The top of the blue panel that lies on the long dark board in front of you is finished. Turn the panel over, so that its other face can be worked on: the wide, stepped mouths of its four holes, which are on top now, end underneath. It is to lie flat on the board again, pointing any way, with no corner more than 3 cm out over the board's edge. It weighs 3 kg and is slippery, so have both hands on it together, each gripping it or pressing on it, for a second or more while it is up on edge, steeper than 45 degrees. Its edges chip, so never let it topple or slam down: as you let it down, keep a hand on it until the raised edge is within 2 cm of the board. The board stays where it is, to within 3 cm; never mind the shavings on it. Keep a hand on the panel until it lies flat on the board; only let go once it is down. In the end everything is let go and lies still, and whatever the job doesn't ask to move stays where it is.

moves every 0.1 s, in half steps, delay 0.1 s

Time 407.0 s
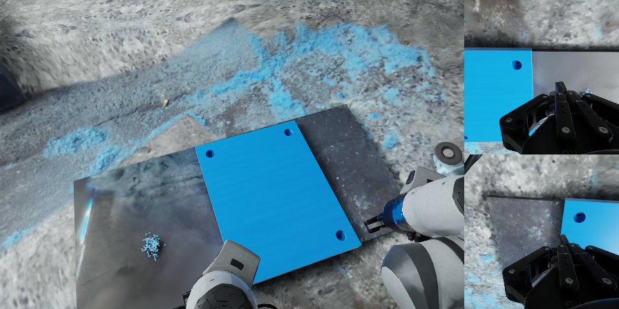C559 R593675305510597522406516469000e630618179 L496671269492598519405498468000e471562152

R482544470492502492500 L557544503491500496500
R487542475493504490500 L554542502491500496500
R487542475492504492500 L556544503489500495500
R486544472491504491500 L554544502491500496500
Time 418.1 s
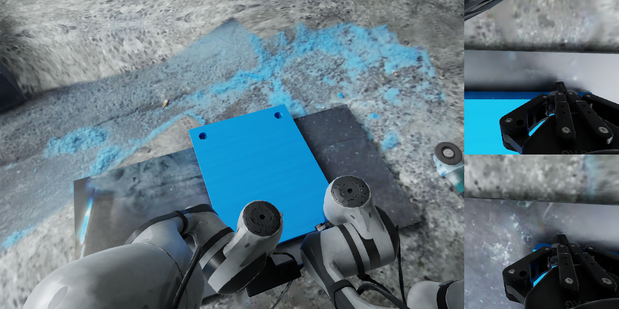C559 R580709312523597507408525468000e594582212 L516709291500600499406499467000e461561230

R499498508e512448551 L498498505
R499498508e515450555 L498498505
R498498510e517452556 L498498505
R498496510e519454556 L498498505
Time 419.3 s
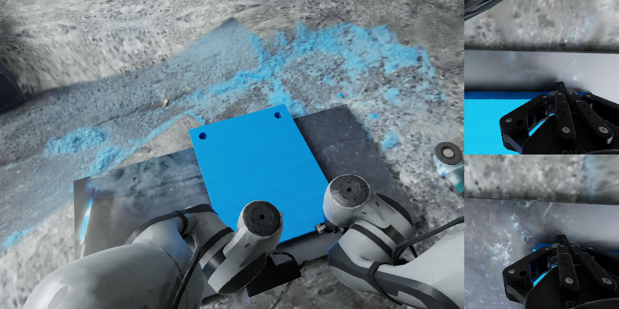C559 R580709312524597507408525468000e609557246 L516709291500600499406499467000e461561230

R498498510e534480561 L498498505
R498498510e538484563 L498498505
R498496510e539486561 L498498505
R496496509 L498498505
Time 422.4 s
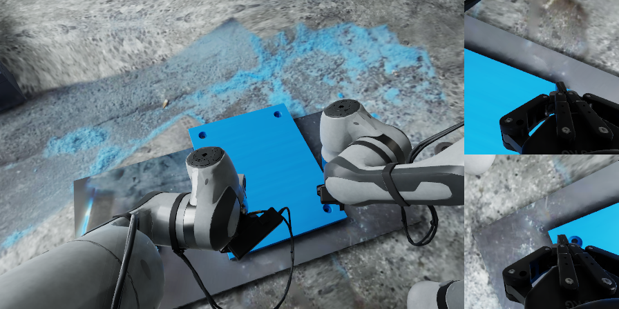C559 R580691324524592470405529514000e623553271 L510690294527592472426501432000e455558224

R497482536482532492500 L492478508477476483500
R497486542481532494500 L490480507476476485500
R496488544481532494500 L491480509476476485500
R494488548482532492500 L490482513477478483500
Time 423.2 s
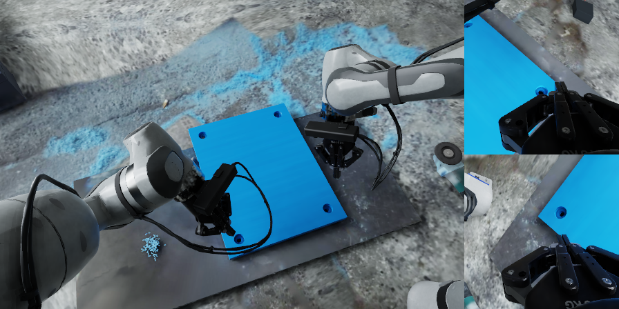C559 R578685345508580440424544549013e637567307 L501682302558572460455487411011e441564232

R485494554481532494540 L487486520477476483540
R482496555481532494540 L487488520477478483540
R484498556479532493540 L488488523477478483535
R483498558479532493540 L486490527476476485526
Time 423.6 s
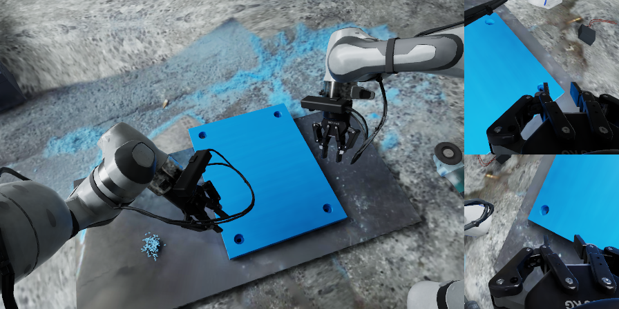C559 R576683358495572430440554560052e639578319 L496680308572558462470476408047e434570237

R480498559481532494535 L484490526476476485517
R480500559481532494525 L486490527477476483508
R479502557481532494516 L487492529477476483500
R477504558480532496506 L484494530477478483500
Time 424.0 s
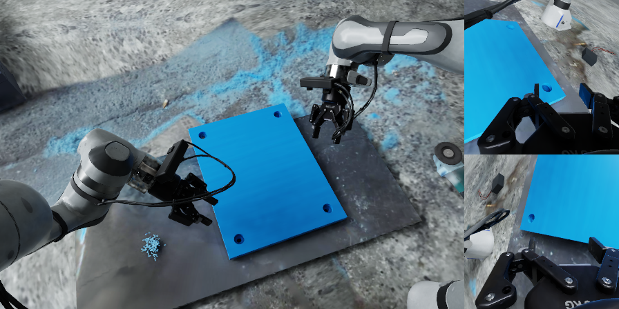C559 R573683372479563425459564565088e639590329 L490679314584545469485463408064e426576240

R477504558480532496500 L486494531477478483500
R478506556481532494500 L486496531477476483500
R476508555481532494500 L486496531477476483500
R475508552481530494500 L485496533477476483500
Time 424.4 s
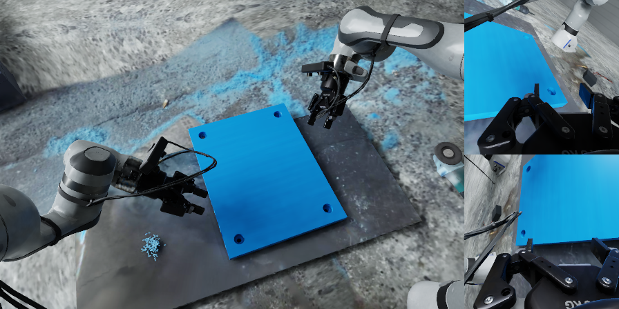C559 R568684385462555426478573565088e639604335 L485679321593531479497449414064e420582242

R475508552481530494500 L486498536478476481500
R476510550481532494500 L487500534478476481500
R475512548482532496500 L487498534477476483500
R475514546482532496500 L489498535479476484500
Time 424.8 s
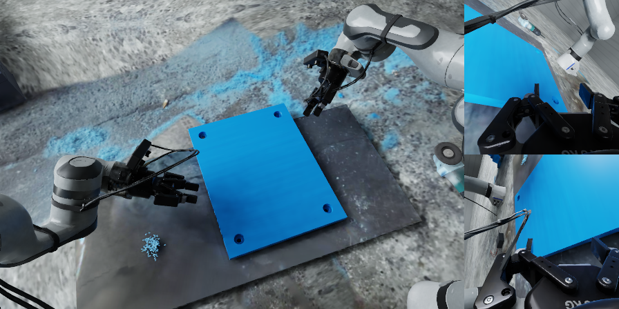C559 R564685397446548431496581559088e637615339 L479679329598518493506435424064e415588244

R474516545481534494500 L491500535479476484500
R473518541481532494500 L492504534477476483500
R474518539483532495500 L491504535477476483500
R476520535482532496500 L493502536479476484500
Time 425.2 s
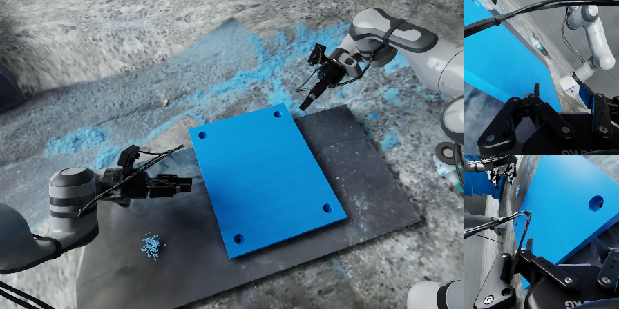C559 R560688408432543441514587547088e638621340 L475680336599508509511422438064e411591244

R477520532482534496500 L495502535479476484500
R478522525480534496500 L496504533479476484500
R479522523481532494500 L496506533479474484500
R484514506488518497500 L503502519487486490500
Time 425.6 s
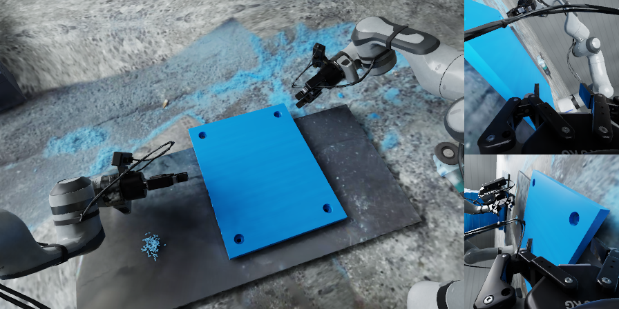C559 R556692416420539455527591530088e641621340 L471682344596501527513412454064e409594244

R486514502490516498500 L506502516489488491500
R487516505488520497500 L503500523485484489500
R489520506488520497500 L504504521486482487500
R489518500490514498500 L510502513491490491500
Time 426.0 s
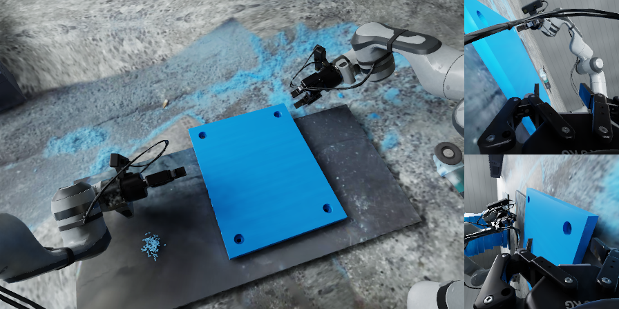C559 R554695419415538464533592520088e643618339 L470684348593498538512408464064e408595244

R489514500492510499500 L507500514494494493500
R490516498494508499500 L506500516494494493500
R491516496494508499500 L506502516494494493500e507504510
R491516496494508499500 L509504515493494495500e507502510
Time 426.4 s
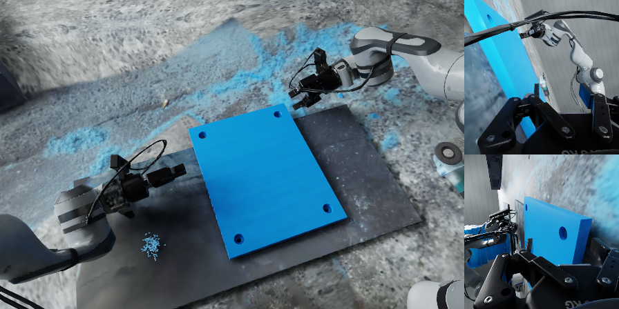C559 R553697420413538468535593515088e643618339 L470684350591497542511406468064e408596244

R491512496494506499500 L510500513493496495500
R492508494 L510498507
R494506493e491496500 L508496501
R495504491e491496500 L508496501
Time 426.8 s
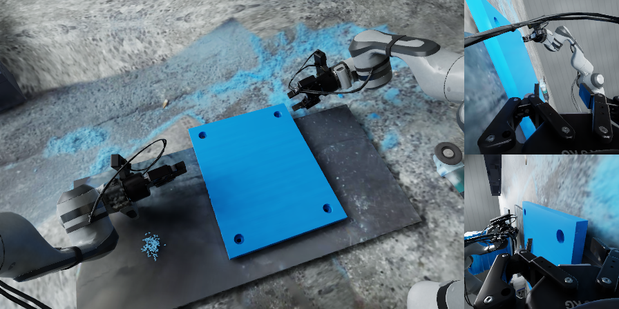C559 R553698420412538471536593512088e643617339 L470685352590497543511405470064e409596245

R495504491 L509496500
R495504491 L511496500
R495506491 L511496500
R495506491 L511496500
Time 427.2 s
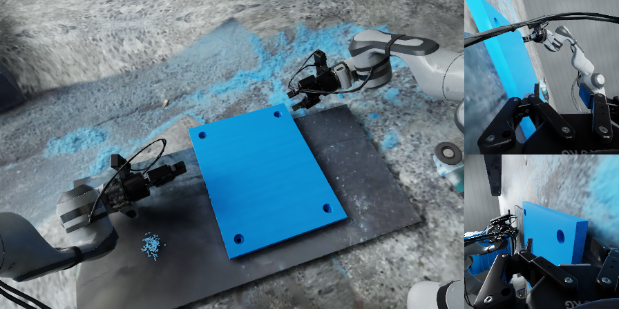C559 R553698420412538471536593513088e642617339 L469685352590497543511405470064e409596245

R495506491 L511498500
R495506491 L511498500
R495504496 L506498501
L504498500
L504498500
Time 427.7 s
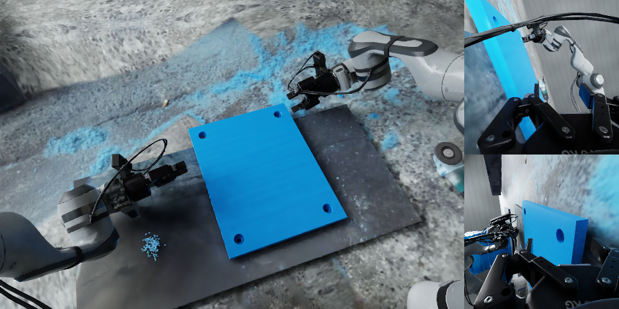C559 R552698419412537470535593512088e642617339 L470684352590496543510405470064e409596245

L504498500
L506498501
L506498501
L504498500
hold
L504498500
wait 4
R495512498 L501500503
R489526495 L504498506
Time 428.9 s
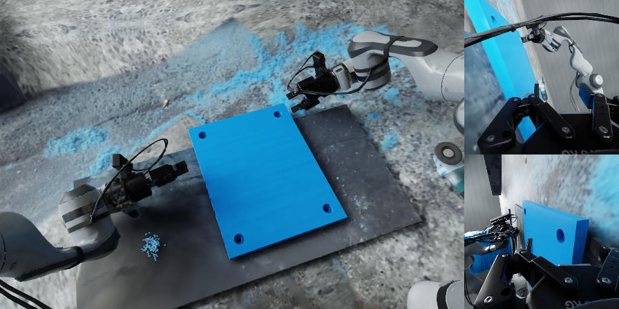C559 R552699419412537469535593511088e642618339 L471684352590496543510405470064e409596245

R479530493 L502498505
R476522494 L500500504
R474508495
R476504494
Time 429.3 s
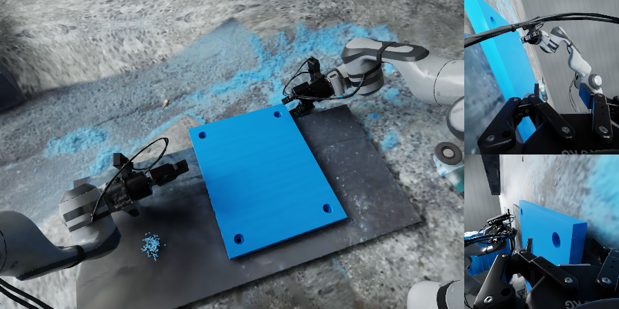C559 R547703418412537469535593512088e640620339 L471684352590496543510405470064e409596245

R479504493
R485504495
R489504495
R487504494
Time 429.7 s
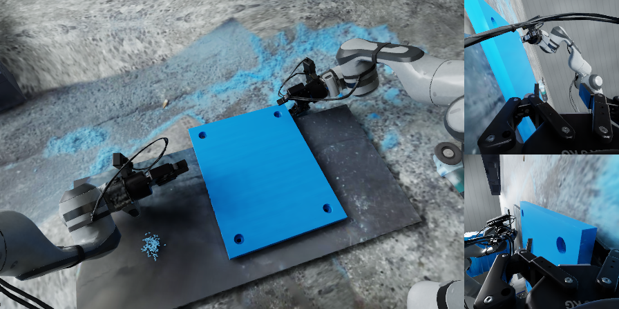C559 R543703417412537469535593512088e638620339 L471684352590496543510405470064e409596245

R487504494e488488497
R487504494e487486499
R492502494503502497500
R494498493502502496500
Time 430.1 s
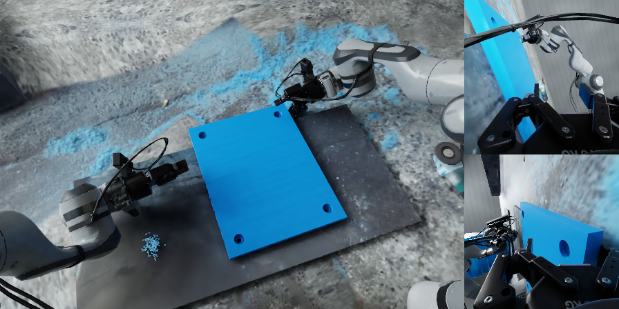C559 R542703416412538470536593512088e637619339 L471684352590496543510405471064e409596245

R496490494500502500500
R499482497500502504500
R504474502500508511485
R507466503502516514485
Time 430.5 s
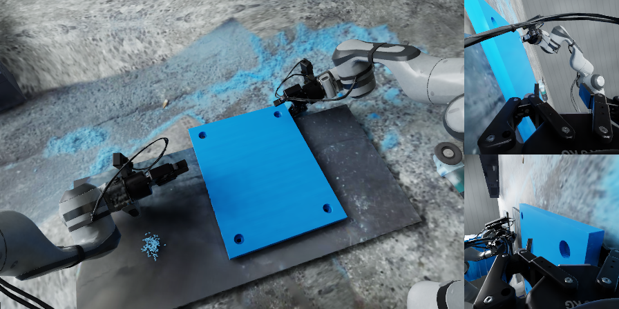C559 R542703417411537473535593511085e639616339 L471684352590496543510405470064e409596245

R511458505503522519468
R509454504502524521478
R509458504502524521460
R507460503501526522467
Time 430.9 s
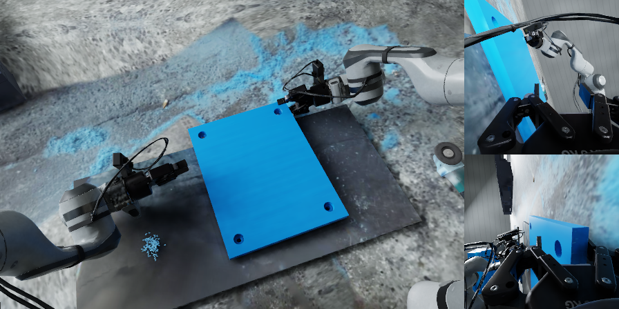C559 R545699419404526491526596508053e646611337 L471684352590496543510405470064e409596245

R504462502502526521460
R500466500504526517460
R496472498504520511468
R496474498502514505474
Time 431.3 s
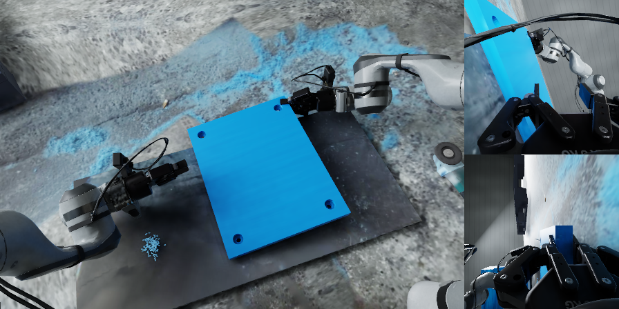C559 R547696420402516509517598505027e653609336 L471684352590496543510405470064e409596245

R493466495506504507474
R494456493510500511474
R496440489515496520490
R498428486518496523490
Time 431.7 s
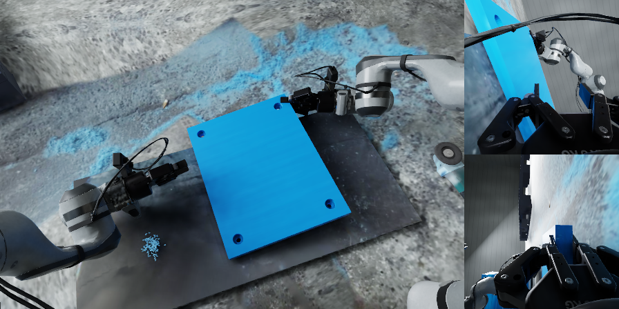C559 R546690420401508511510599513026e658608334 L471684352590496543510405470064e409596245

R504422480519496526490 L505500502
R509420475522496525490 L511498505
R514422473521496527490 L522498510
R514434473516498522490 L524498515
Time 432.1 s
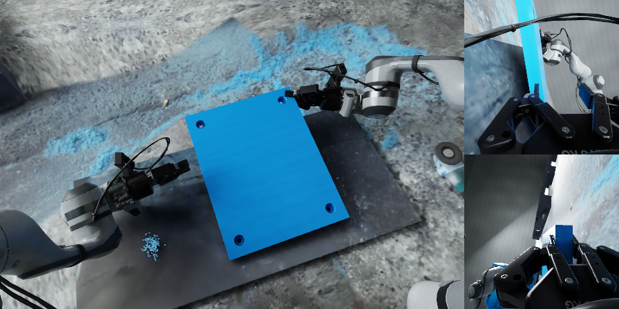C559 R549679416401492510495596527026e663608333 L474684353590496543510405470064e410597246

R508454482509498515490 L517500512
R499468488505498509490 L519500513
R492476492 L521498512
R492478492 L523500512
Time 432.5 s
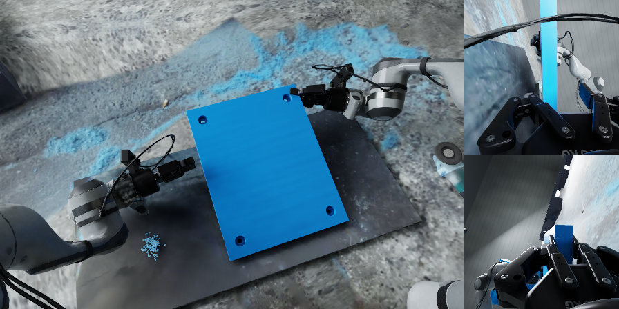C559 R550677415401489510492595529026e666609332 L478684355590496543510405471064e411597248

R492478492 L519500513
R492478492 L511498509
R496486494 L512498507
R499488493 L514500508
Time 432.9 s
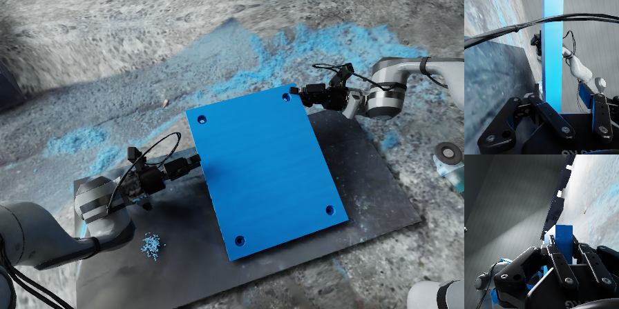C559 R550675415401487510491595530026e666608332 L481684357590496543510405471064e412598249

R499490493 L510500507
R498490495 L509500509502498501482
R498490495 L509498509502498501482
R498490495 L508498506500498500460
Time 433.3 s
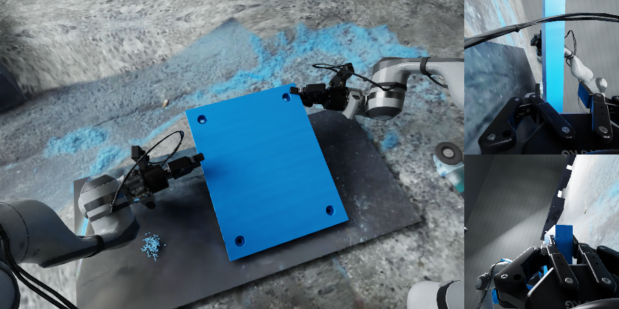C559 R550675415401487510491595530026e666608332 L483684358590496543510405470047e413598250

R498490495 L504500502500500500460
R498490495 L497500501500500500460
R498496495 L500494500500500500466
L504490502501500498474
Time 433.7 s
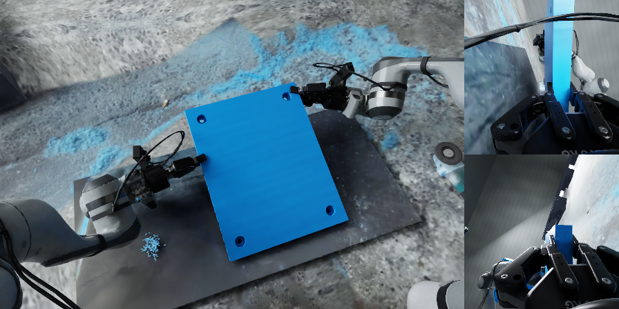C559 R550674414401486509489595530026e666608331 L483685358590497543511405470026e413598250

L502490501501500498474
L502492501501500498474
L502490501
L502490501
L502492501
L502492501
L502490501
L502490501
L502492501
L502492501
L502490501
L502490501
L502492501
L502492501
L502490501
L502490501
L502492501
L502492501
L502490501
R500494496495500498490 L503486499496500498490
R501488494489500495490 L503482499491500496490
R501474494490500493490 L503472499489500495490
